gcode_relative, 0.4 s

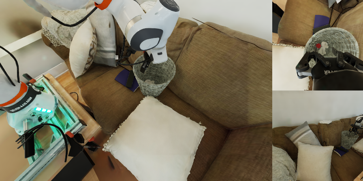R 544 -266 262, -1 29 -96, 98 20 5, 68. Camera 222 -531 719, 31 39 -87, 65 -75 -10

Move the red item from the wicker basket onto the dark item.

G91 G1 X-0.9 Y-1.6 Z-36.4 A1.0 B1.5 C15.9 S66.9
